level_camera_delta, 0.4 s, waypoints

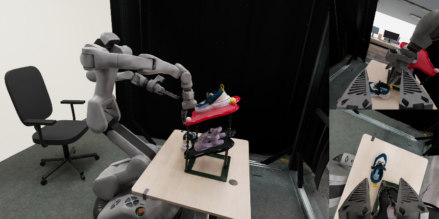R 193 587 1361, 17 98 7, 98 -17 -4, 110. L 90 440 1465, 89 35 -30, -19 -31 -93, 118. Camera 786, 0 34 94, 100 0 0

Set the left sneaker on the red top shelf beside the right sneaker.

R475573490510527501501
